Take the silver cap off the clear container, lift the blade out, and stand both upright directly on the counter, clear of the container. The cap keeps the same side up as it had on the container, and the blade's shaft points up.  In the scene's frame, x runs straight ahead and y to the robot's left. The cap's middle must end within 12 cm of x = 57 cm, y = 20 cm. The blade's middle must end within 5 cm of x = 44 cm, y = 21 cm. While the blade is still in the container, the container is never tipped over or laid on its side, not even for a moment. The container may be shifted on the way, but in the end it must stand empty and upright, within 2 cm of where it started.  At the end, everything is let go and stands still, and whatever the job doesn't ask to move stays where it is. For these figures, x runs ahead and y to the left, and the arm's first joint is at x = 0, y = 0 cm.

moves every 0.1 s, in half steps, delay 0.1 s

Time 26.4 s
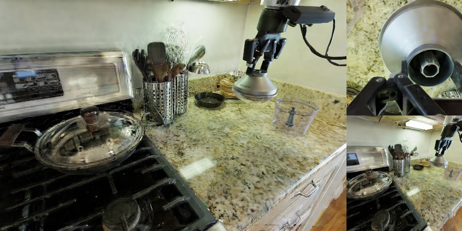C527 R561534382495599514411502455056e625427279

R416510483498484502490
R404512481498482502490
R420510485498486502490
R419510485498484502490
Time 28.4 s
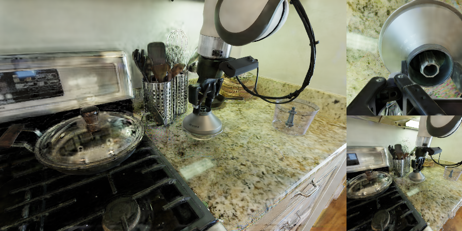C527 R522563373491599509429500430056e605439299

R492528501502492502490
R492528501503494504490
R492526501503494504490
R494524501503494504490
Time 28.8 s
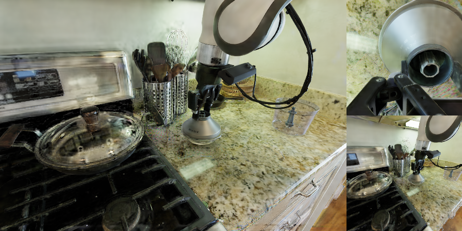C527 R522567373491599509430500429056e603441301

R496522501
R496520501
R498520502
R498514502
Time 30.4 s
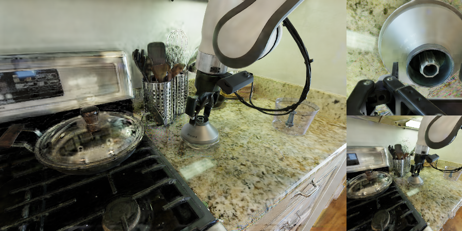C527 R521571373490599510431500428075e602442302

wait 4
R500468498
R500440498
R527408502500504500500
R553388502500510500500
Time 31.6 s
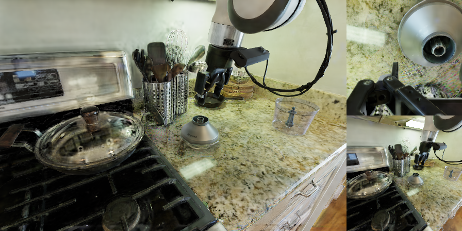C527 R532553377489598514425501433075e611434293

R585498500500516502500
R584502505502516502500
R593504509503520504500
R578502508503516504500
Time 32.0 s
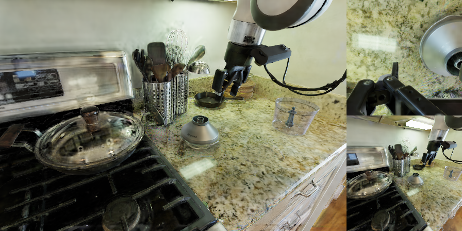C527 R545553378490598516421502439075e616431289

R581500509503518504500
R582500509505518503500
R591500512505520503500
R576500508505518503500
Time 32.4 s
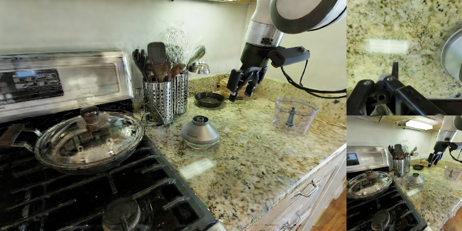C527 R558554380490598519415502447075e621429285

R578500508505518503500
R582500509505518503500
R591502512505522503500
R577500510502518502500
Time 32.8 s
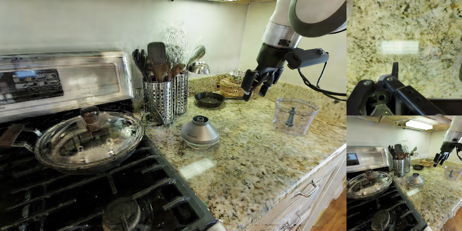C527 R569554381491597521412502453075e624428283

R579500509502518502500
R581500511505520503500
R589502514505520503500
R575502512505518503500
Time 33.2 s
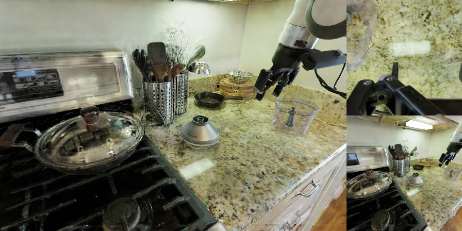C527 R581555383492597524408502461075e627428280

R579500511505518503500
R581500513505518503500
R591500513505520503500
R575500512504516501500
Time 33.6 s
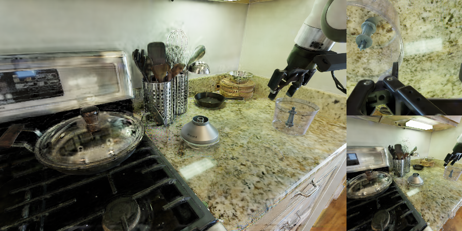C527 R594555385493596527404501471075e630427278

R571500511504514501500
R564500510504512501500
R562500510504510501500
R558502511504510499500
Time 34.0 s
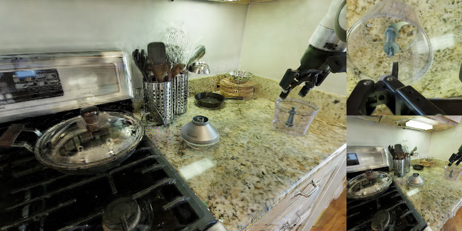C527 R603555386493596529403500477075e631427278

R544500509502508500500
R536500508502506500500
R530500509
R530500507502504500500
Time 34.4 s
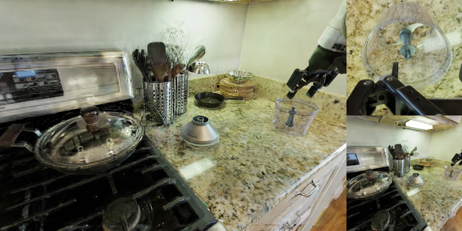C527 R608556387494595530402500481075e632427277

R528500508
R528500508502504500500
R528498508
R526498508502504500500
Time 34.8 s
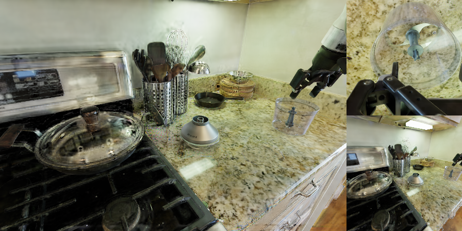C527 R611556387495595530402500483075e633427277

R521498507
R515500506
R511500504
R509500503
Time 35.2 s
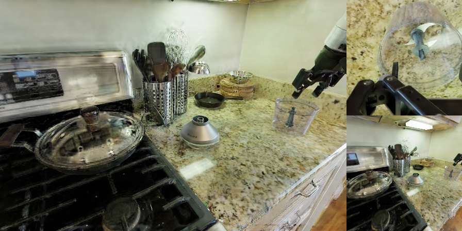C527 R613556388495595531401500484075e633427277

R507500503
R507498505
R507498503
R503498504
hold
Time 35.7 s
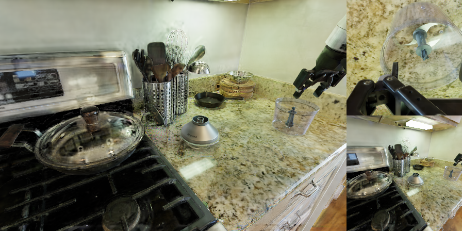C527 R614556388495595531401500484075e633427277

hold
hold
hold
hold
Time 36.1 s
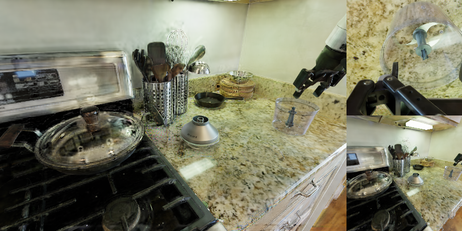C527 R613556388495595531401500484075e633427277

hold
hold
R498514512500500500462
R494528523500500500462
R493544530500500500465
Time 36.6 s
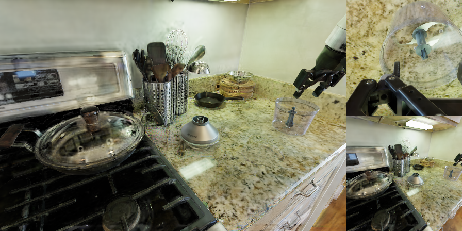C527 R613556388495595532401500484062e632427278

R491554532498500500475
R489556530498500498484
R490552526498500498494
R489546522
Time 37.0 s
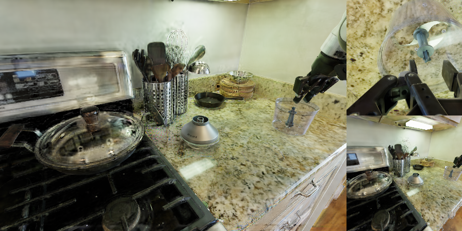C527 R613561391495595531401500484037e631428284

R491538518
R492534515
R492526513
R494524511
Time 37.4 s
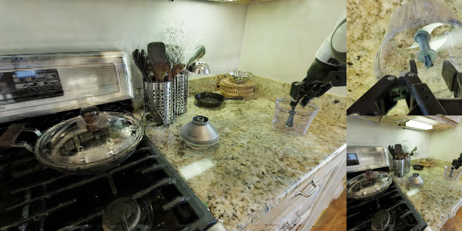C527 R613565392495595531401500485037e629429289

R494526511
R493526509
R493524509
R493518509
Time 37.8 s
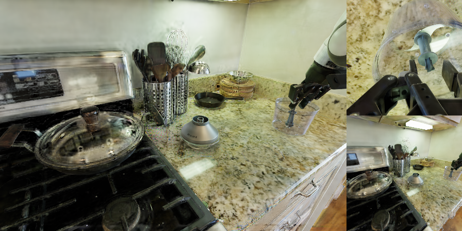C527 R613567392495595531401500485037e629430290

R495514509
R495512509
R495510509
R495510507
R495510507
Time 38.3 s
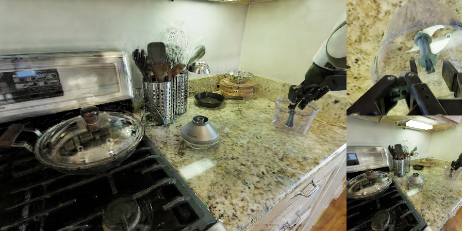C527 R613568393495595531401500484037e628430292

R495508505
R496506503
R496502501
hold
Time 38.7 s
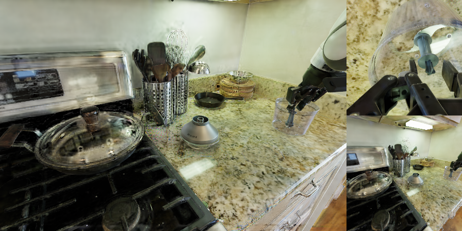C527 R612570394495595531401500484037e628431293

hold
R502496500
R504496499
R504496499
R504498497
hold
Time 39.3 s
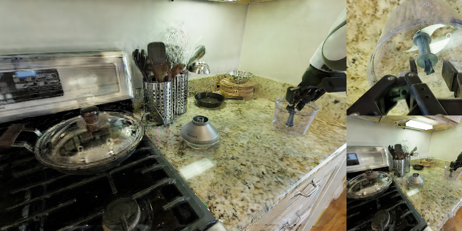C527 R612569394495595531401500484037e628431293

hold
hold
hold
R500498498500498500463
R500498498500500500463
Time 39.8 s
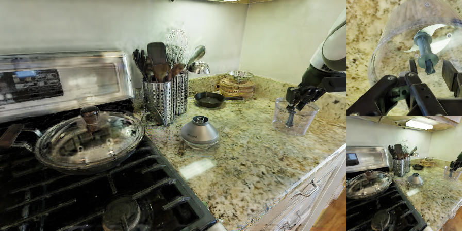C527 R612569394495595531401500484034e628431293

R500498498500500500466
R500498498500500500476
R500498498500500500485
R500498498500500500488
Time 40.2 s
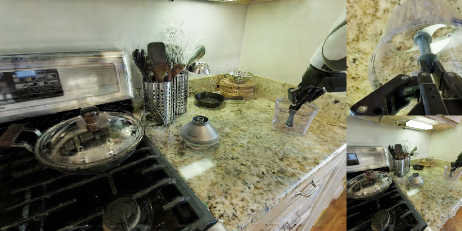C527 R612569394495595531401500484013e628431293

R500498498500500500488
R499498496500500500488
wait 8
R502494500
R502486500
R500472500
R500460500
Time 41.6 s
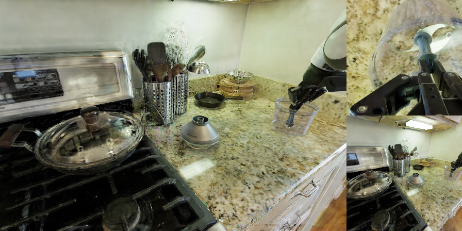C527 R612568394495595531401500483013e628430291

R500444500
R500432498
R500418500
R500406500
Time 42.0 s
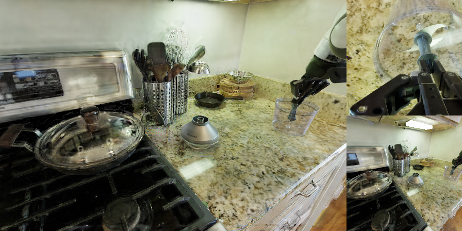C527 R612560393495595531401500483013e630428285

R500392502
R500380502
R473388484500496500490
R448400464500490500490
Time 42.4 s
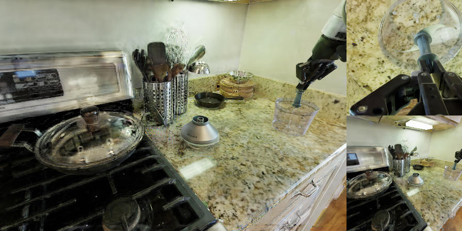C527 R610543392494595531402500481013e634426272

R425438449498484500490
R415468441498480498490
R415494439498480498490
R442504455498486498490
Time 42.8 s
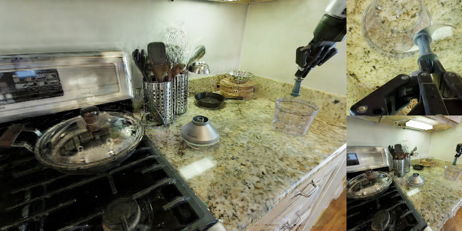C527 R600536385491595531404500472013e636426264

R442508457498486500490
R440506455500484500490
R427506449500480500490
R441502459500484500490
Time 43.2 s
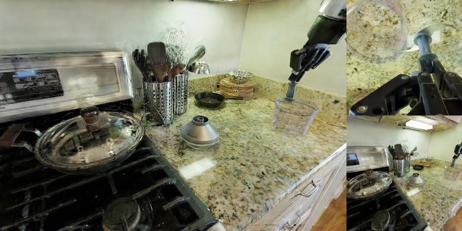C527 R591538378489595529407501464013e637426261

R437502460500484502490
R434502458500482502490
R423504450500480502490
R439504461500484502490
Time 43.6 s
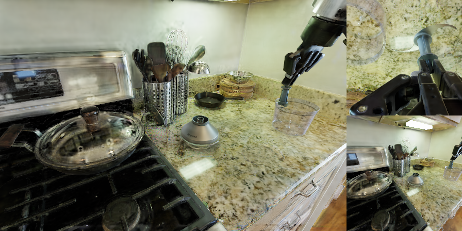C527 R582539371487595528410501455013e638426259

R437504460501482504490
R433504460501480504490
R422504454501476504490
R438502466503482504490
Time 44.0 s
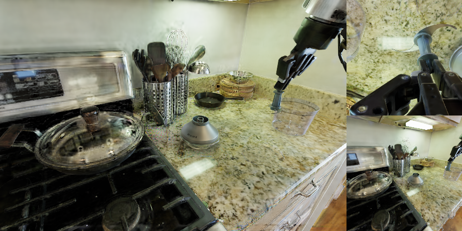C527 R572540364485595526415501447013e638426258

R435504464502480502490
R433504462502480502490
R422506454500476502490
R436504466501482504490
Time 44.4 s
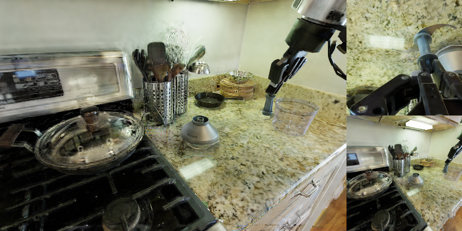C527 R563540357483595525420501439013e638426258

R433510464501480504490
R429514463501478504490
R420520456500476502490
R434518468500482502490
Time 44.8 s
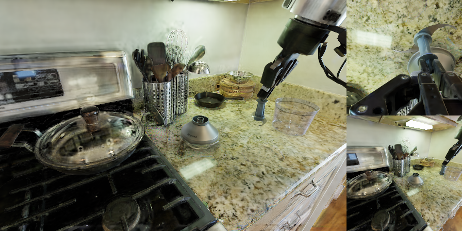C527 R555541350480595523427501432013e638426258

R432530470500480502490
R428540471500480502490
R421550464498476502490
R435544474498482502490
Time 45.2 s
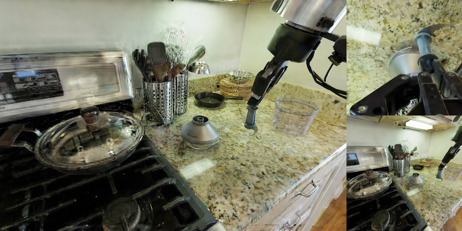C527 R546544344478595522434501425013e635426260

R442556479498484502490
R445568485498488502490
R445576485498488502490
R454586489498492502490
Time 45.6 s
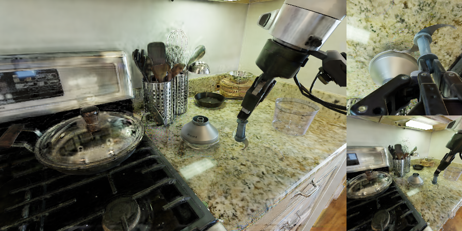C527 R540552339476595520439501421013e629426266

R463586496
R472580501
R478560504
R481550507
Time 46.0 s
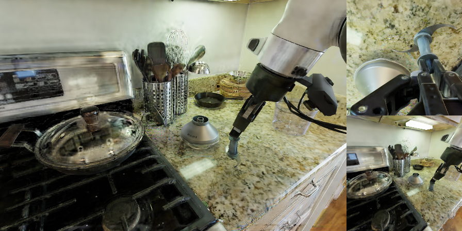C527 R538562337475595519441501419013e622427273

R483542509
R485538510
R485534510
R488532512
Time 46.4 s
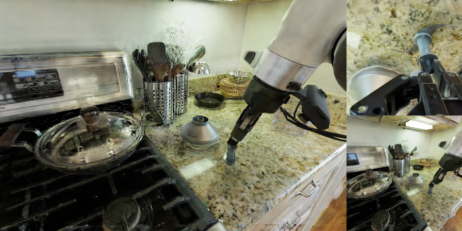C527 R537567337475595519442501419013e618428277

R488530512
R488530512
R488530512
R488524514
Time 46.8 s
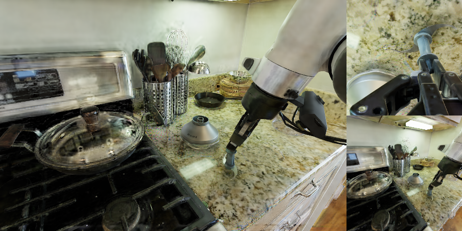C527 R537570337475595519442501419013e616429279

R488518514
R488512514
R486510514
R486508514
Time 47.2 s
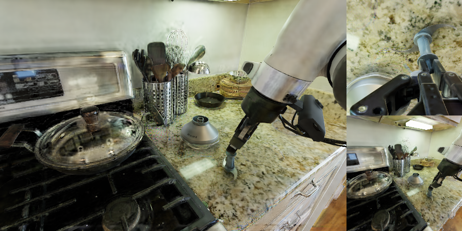C527 R537571337476595519442501419013e615429280

R486508514
R488508512
R489508510
R493504505
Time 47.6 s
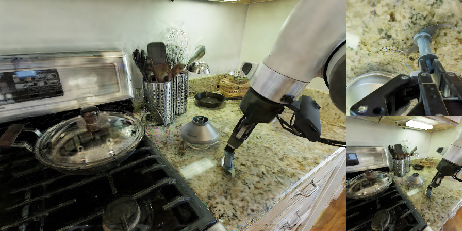C527 R536572338475595519441500420013e614430282

R496502501
hold
R499496496
R499496496
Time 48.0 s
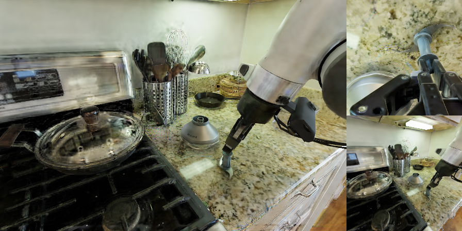C527 R535573339475595519440500420013e613430283

R502496498
R502496498
R504496499
R504496499
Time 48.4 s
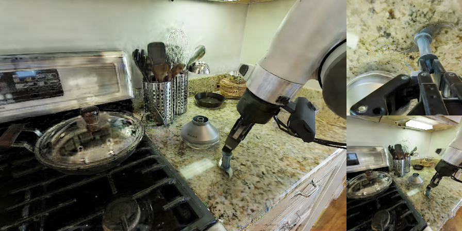C527 R535573339475595519440500420013e613430283

R504496499
R502496498
R502496498500500500532
R502498498500500500532
R504498497500500498530
R504500497500500498521
